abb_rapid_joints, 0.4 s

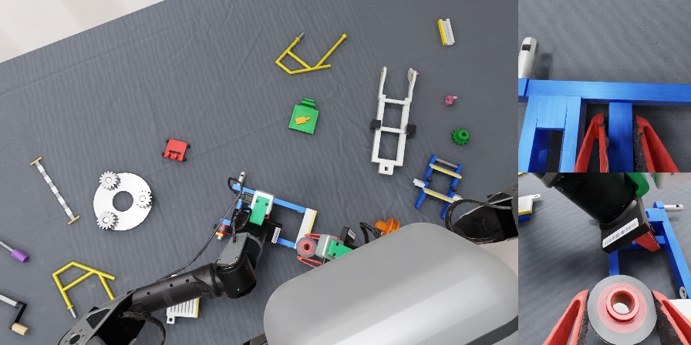R joints -29 139 -27 -116 -74 53, 204 -42 90, 60 60 -52, 69 -72 -3, 43. L joints 4 152 -51 81 72 -57, 329 5 23, 46 -48 -74, -71 -71 1, 16. Camera 217 68 923, 21 -10 -97, -44 -90 0
T_ROB_R: MoveAbsJ [-28.8,139.1,-26.8,-115.7,-73.8,52.9], vmax, fine, tool0;
T_ROB_R: g_MoveTo 43.4;
T_ROB_L: MoveAbsJ [4.2,151.7,-51.1,80.7,72.2,-57.2], vmax, fine, tool0;
T_ROB_L: g_MoveTo 15.9;

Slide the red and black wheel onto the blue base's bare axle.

T_ROB_R: MoveAbsJ [-22.2,137.2,-26.3,-110.2,-74.0,56.7], vmax, fine, tool0;
T_ROB_R: g_MoveTo 0.0;
T_ROB_L: MoveAbsJ [4.8,151.7,-51.8,82.9,69.3,-55.4], vmax, fine, tool0;
T_ROB_L: g_MoveTo 0.0;
